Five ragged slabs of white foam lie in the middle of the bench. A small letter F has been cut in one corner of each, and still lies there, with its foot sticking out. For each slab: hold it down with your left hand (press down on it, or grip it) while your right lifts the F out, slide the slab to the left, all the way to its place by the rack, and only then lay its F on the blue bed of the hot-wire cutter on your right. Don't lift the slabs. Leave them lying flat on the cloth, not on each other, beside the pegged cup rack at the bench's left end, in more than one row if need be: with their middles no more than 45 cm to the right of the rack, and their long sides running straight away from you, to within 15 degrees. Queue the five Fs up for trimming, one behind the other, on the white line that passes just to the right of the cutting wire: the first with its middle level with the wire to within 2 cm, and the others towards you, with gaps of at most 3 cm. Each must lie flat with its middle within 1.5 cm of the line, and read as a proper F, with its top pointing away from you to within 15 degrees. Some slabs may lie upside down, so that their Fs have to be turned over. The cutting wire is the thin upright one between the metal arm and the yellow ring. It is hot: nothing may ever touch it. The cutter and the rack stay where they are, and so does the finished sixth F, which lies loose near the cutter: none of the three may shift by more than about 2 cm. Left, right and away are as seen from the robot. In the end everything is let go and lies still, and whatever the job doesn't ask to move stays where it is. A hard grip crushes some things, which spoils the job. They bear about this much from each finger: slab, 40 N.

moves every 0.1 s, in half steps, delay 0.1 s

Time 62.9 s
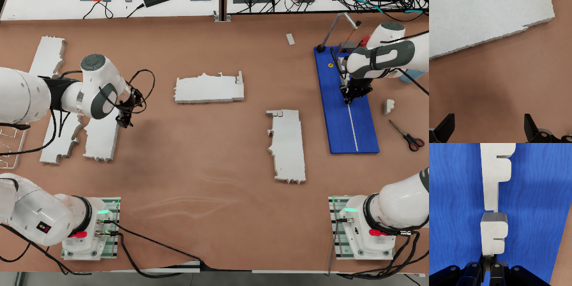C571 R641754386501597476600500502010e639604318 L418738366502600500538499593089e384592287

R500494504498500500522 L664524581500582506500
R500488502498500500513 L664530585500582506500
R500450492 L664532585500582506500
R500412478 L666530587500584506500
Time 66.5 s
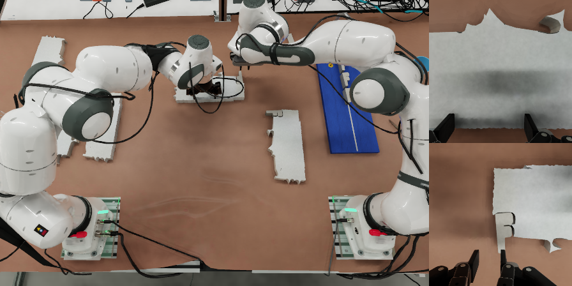C571 R529745426499600501400499498032e606642339 L484756395500600500600500502089e416625322

R480526502498486498500 L500516498
R484506496498490498500 L500516498
R486492494498490496500 L500516498
R486488492498492496500 L500516498
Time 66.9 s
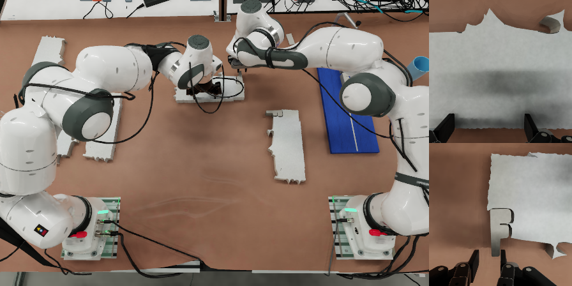C571 R527751429499600501400499494032e604649341 L484756395500600500600500502089e416625322

R486490488498492496500 L500516498
R486494488498492496500 L500516498
R488498488498492498500 L498516498
R492500492 L498516498
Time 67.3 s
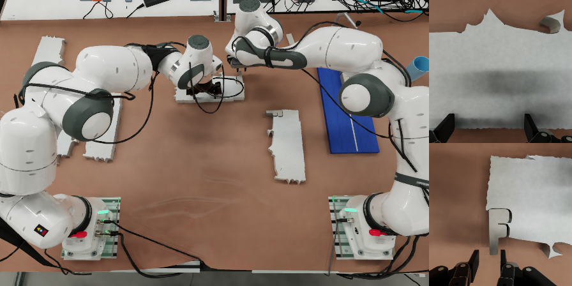C571 R526750428500600501400500492032e603649340 L484756395500600500600500502089e416625322

L498516498
R504502502 L498516498
R504502504 L498516498
R504500502 L498516498
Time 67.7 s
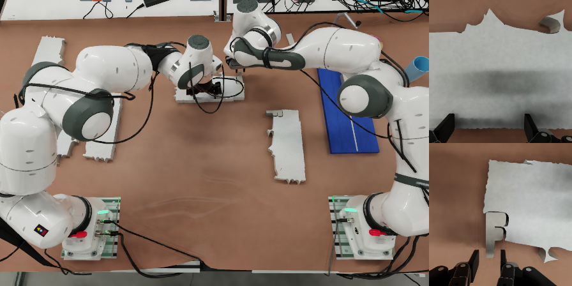C571 R525750427500600500401500490032e602650340 L484756395500600500600500502089e416625322

L498516498
L498516498
L498516498
L498516498
R500516498 L500516498
R498534496498496500500 L500516500
R498548496 L500516500
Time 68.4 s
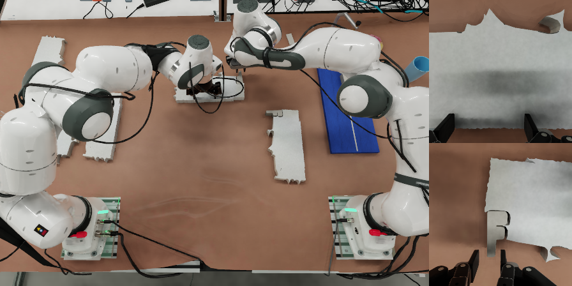C571 R526751427500600500401500490032e602650340 L484756395500600500600500502089e416625322

R496556496 L500516498
R494544500 L500516498
R492528504 L500516498
R490512508 L500516498
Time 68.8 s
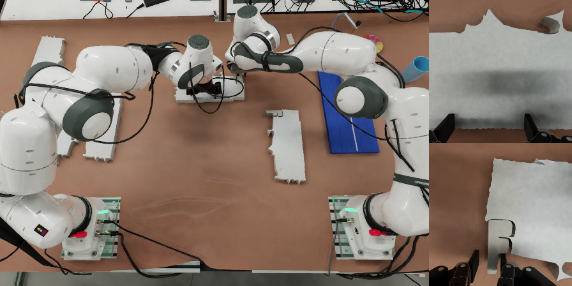C571 R527758425501600497401501488032e602653341 L484756395500600500600500502089e416625322

R490502508506500502500 L500516498
R490500508506500502500 L498516498
R490500508506500502500 L498516498
R492502506 L498516498
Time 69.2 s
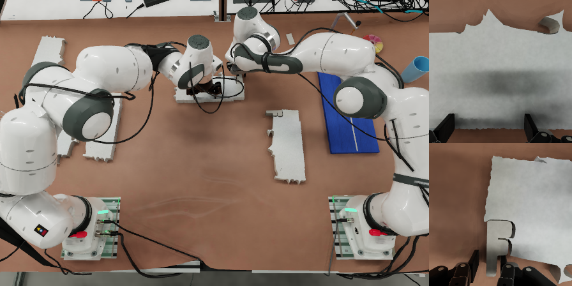C571 R526758426500600498401500488032e602654341 L484756395500600500600500502089e416625322

R494502502 L498516498
R498504500504500500469 L498516498
R500504498502500498469 L498516498
R504502496500500498469 L498516498
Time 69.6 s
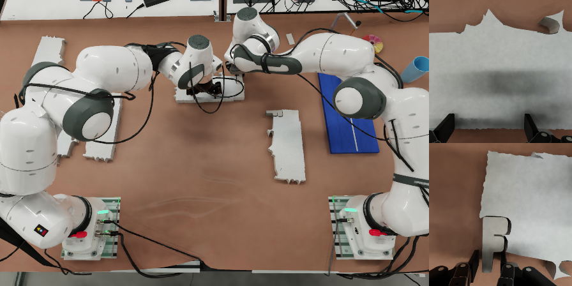C571 R525758427499600500401499488025e602654341 L484756395500600500600500502089e416625322

R504502496500502498484 L498516498
R504500498500502498491 L498516498
R504500498500502500491 L498516498
R502498498500502500491 L498516498
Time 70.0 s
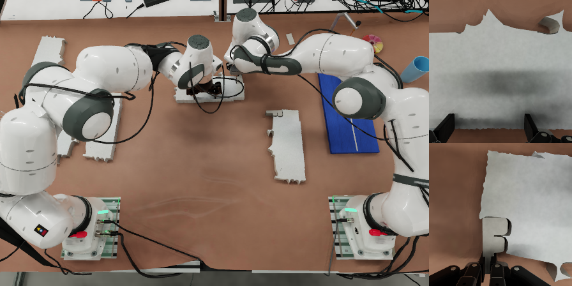C571 R525759426500600500401500488010e601654341 L484756395500600500600500502089e416625322

L498516498
L498516498
L498516498
L498516498
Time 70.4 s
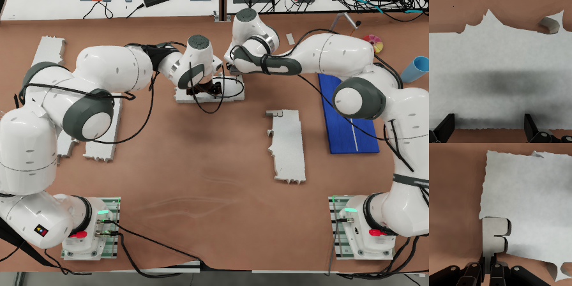C571 R525759426500600500401500489010e601654341 L484756395500600500600500502089e416625322

R502488498 L498516498
R502478498 L498516498
R504460498 L498516498
R504442500 L498516498
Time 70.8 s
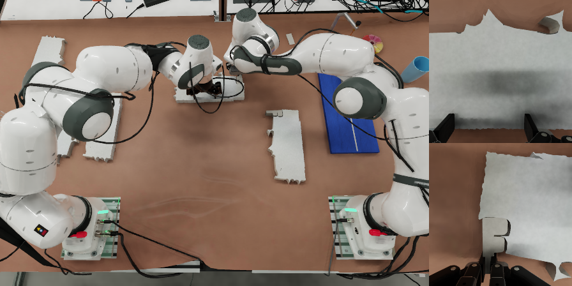C571 R525758426500600501401500489010e602653340 L484756395500600500600500502089e416625322

R504424498 L498516498
R504412494 L498516498
R518410484496510500491 L498516496
R533412475494522500491 L496516496
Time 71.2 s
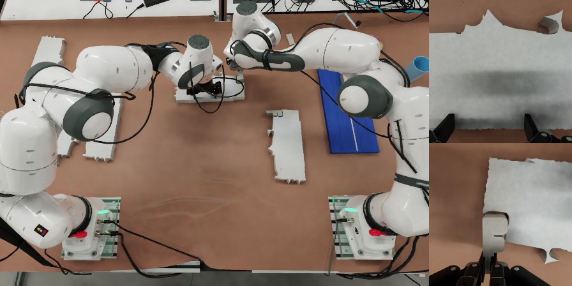C571 R525749428500600503401501489010e603648339 L485756396500600500600500502089e416626322

R559426455492542502491 L496484496
R581436440490558502491 L498452496
R601450428490574504491 L496450502
R612460420494584506491 L494452508
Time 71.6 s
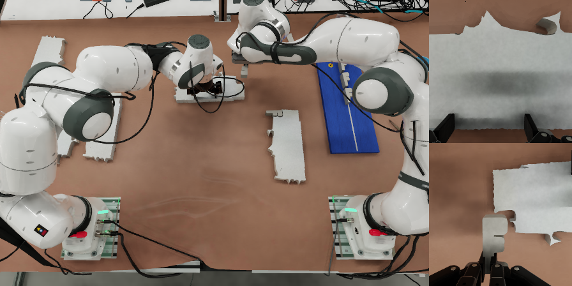C571 R532739425502600503401501510010e608636337 L485756396501600501600499502089e416626322

R620474416496590506491 L489462530
R626482414496592504491 L485472552
R626486414496594504491 L485488556
R622486418498594504491 L487504554
